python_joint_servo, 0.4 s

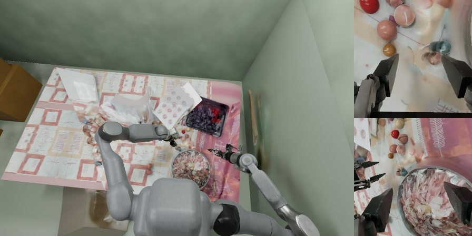R joints -103 10 51 119 137 -36 24, 369 -235 226, 33 54 -77, -17 -77 -61, 68. L joints -30 -64 101 -92 -86 26 4, 457 28 88, 11 -35 -93, -92 -39 4, 55. Camera 64 6 1435, 41 2 -91, 10 -100 2
right.servo_j([-1.798, 0.181, 0.888, 2.081, 2.389, -0.633, 0.423])
right.gripper.move(0.068)
left.servo_j([-0.529, -1.125, 1.759, -1.599, -1.497, 0.458, 0.063])
left.gripper.move(0.055)

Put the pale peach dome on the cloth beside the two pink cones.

left.servo_j([-0.495, -1.218, 1.780, -1.441, -1.408, 0.389, 0.185])
left.gripper.move(0.054)
